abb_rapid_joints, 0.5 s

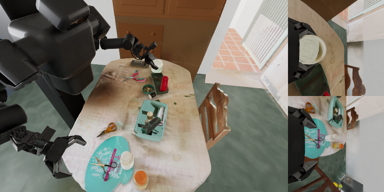R joints 53 -8 -42 -158 -23 47 30, 261 -338 144, 80 19 -57, 25 -97 2, 107. L joints 42 22 43 -128 40 44 -3, 296 513 47, 76 18 -62, 23 -97 0, 87. Camera 543 -421 695, -25 64 -73, 93 38 1
T_ROB_R: MoveAbsJ [53.3,-8.4,-42.3,-158.0,-23.3,47.1,30.2], vmax, fine, tool0;
T_ROB_R: g_MoveTo 106.6;
T_ROB_L: MoveAbsJ [41.6,22.0,42.5,-128.0,40.3,44.4,-2.9], vmax, fine, tool0;
T_ROB_L: g_MoveTo 87.4;

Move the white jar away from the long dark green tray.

T_ROB_L: MoveAbsJ [41.6,22.6,47.4,-132.7,44.9,50.7,-1.4], vmax, fine, tool0;
T_ROB_L: g_MoveTo 47.1;
